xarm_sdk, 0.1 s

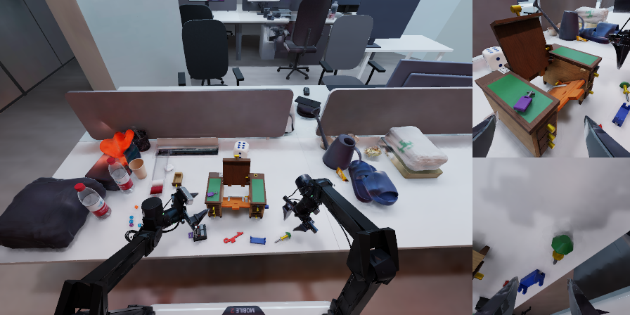R 316 -204 88, -6 27 -96, -82 -57 -11, 46. L 360 150 184, 59 -78 -21, -80 -60 -2, 83. Camera -57 29 865, 69 -2 -72, -2 -100 1
right.set_servo_cartesian([316.2, -203.7, 88.5, -173.5, 14.9, -53.6])
right.set_gripper_position(439)
left.set_servo_cartesian([360.3, 150.2, 183.8, -174.2, -77.6, -58.5])
left.set_gripper_position(794)

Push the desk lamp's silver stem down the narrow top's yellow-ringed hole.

right.set_servo_cartesian([303.9, -209.6, 82.3, -176.9, 17.8, -59.5])
right.set_gripper_position(451)
left.set_servo_cartesian([360.0, 150.0, 184.0, -174.1, -77.6, -58.7])
left.set_gripper_position(797)
